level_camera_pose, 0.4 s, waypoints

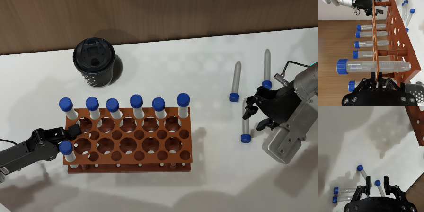R 180 813 351, -43 90 1, -78 -38 50, 26. L -145 771 307, 90 0 44, -1 100 0, 4. Camera 970, 0 91 42, 100 0 0
R545703338457590501422462550026 L464693327590500544499600500004

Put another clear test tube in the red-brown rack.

R547725347488599503402488516026 L464693327590501544499600500000
